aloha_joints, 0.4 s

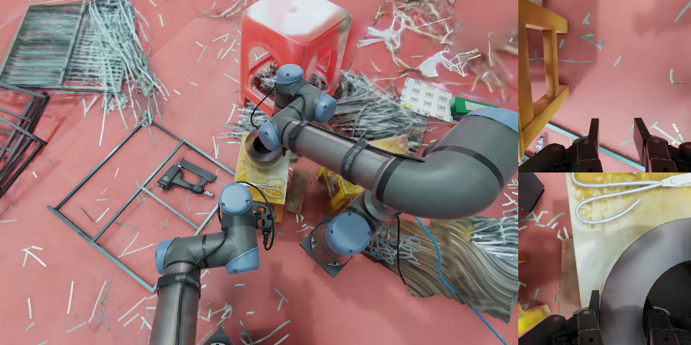R joints -92 -86 -123 -72 103 -126, 356 -357 327, -19 24 -95, 85 52 -4, 34. L joints -126 -86 -127 -58 90 103, 244 -71 319, -1 0 -100, -64 77 0, 32. Camera 73 19 1208, 29 -27 -92, -69 -72 0
[-2.198, -1.495, -2.210, -1.009, 1.566, 1.800, 0.37, -1.606, -1.500, -2.154, -1.262, 1.801, -2.192, 0.39]

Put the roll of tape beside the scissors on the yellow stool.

[-2.198, -1.495, -2.210, -1.009, 1.566, 1.800, 0.36, -1.605, -1.525, -2.181, -1.213, 1.800, -2.191, 0.06]
